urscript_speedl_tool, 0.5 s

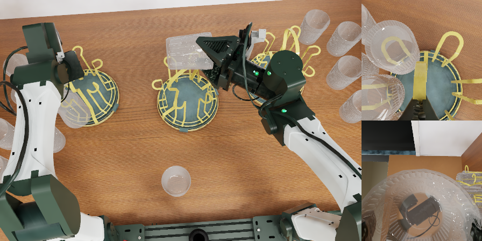R 34 568 361, -86 0 51, 0 100 0, 78. L -318 690 395, -24 81 54, 92 2 39, 5. Camera 903, -2 94 34, 100 2 0

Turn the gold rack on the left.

speedl(in_tool([0.000, 0.000, 0.000, 0.00, 0.00, 0.00]), a=5) # right
rq_move(154) # right
speedl(in_tool([0.004, -0.002, 0.001, -0.41, 0.01, 0.57]), a=5) # left
rq_move(255) # left
